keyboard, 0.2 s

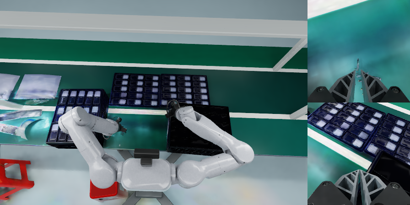R 126 1059 494, -27 80 54, 89 0 45, 0. L -243 1298 445, 13 94 32, 93 0 -36, 8. Camera 1338, 1 89 46, 100 -1 0

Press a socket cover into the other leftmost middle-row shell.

L> d2 f8 w6 x1
